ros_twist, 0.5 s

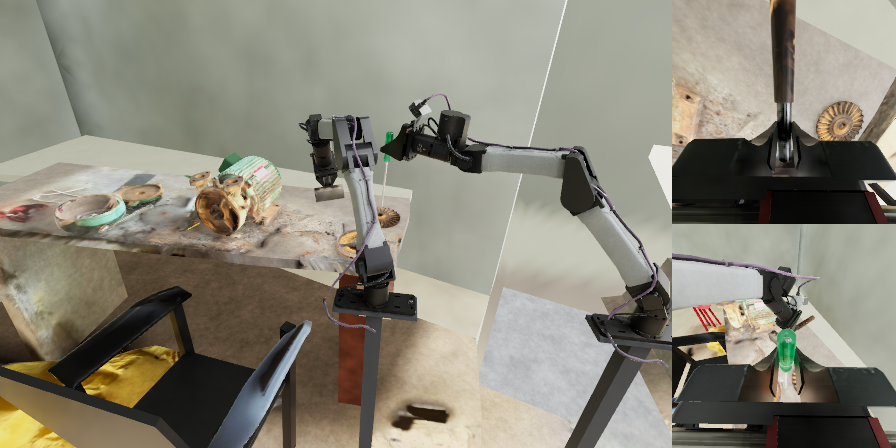R 330 315 302, 47 88 6, 88 -47 0, 22. L 463 517 113, 55 2 -83, 24 -96 14, 21. Camera -756 289 655, 86 14 -49, 16 -99 0

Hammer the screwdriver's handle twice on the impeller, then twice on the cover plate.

right_twist: {linear: {x: 0.029, y: -0.033, z: 0.007}, angular: {x: -0.04, y: 0.01, z: -0.05}}
right_gripper: {position: 0.000}
left_twist: {linear: {x: 0.009, y: 0.002, z: -0.121}, angular: {x: 0.07, y: 0.12, z: -0.20}}
left_gripper: {position: 0.000}
